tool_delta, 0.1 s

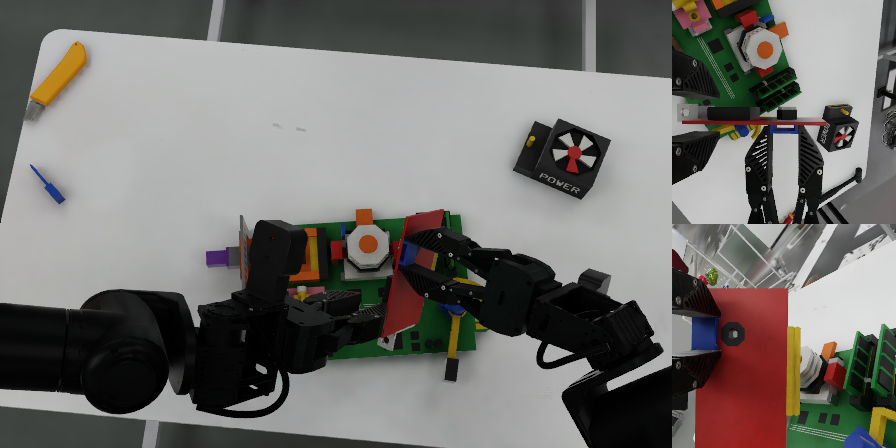R 96 954 269, -77 44 47, -18 55 -81, 30. L 34 967 204, 61 72 33, 77 -44 -46, 31. Camera 1158, 0 95 31, 100 0 0

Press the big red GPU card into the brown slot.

R503502502500500501488 L500500500500500500500
